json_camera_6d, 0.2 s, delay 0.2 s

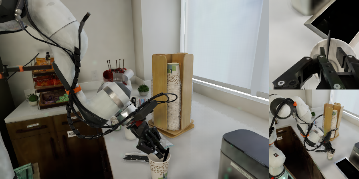R 102 244 602, 67 73 -14, -50 31 -81, 27. Camera 527, -6 -96 -28
{"arm": {"position": [0.102, 0.244, 0.602], "rotation": [0.544, -0.611, -0.575, -0.503, 0.311, -0.807], "gripper": 0.027}}

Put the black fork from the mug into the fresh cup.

{"arm": {"position": [0.077, 0.186, 0.597], "rotation": [0.545, -0.602, -0.584, -0.517, 0.307, -0.799], "gripper": 0.028}}
